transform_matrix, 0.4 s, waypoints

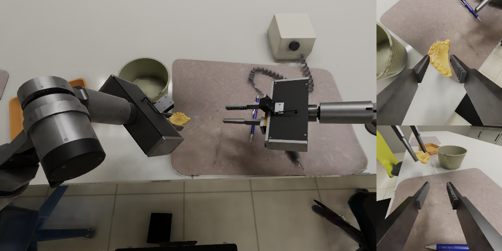R 507 -161 89, 25 85 -46, 96 -29 0, 32. L 487 -19 95, 30 -40 -86, -80 -60 0, 37. Camera 269 -41 555, 41 -3 -91, -4 -100 1
right matrix: 0.132 0.958 0.254 0.507 0.442 -0.287 0.850 -0.161 0.887 0.000 -0.462 0.089; gripper: 0.032
left matrix: 0.524 -0.797 0.301 0.487 -0.688 -0.604 -0.403 -0.019 0.503 0.004 -0.864 0.095; gripper: 0.037

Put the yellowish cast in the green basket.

right matrix: 0.133 0.958 0.253 0.507 0.436 -0.286 0.854 -0.163 0.890 -0.003 -0.456 0.086; gripper: 0.031
left matrix: 0.520 -0.798 0.305 0.496 -0.693 -0.603 -0.396 0.024 0.500 -0.006 -0.866 0.140; gripper: 0.030
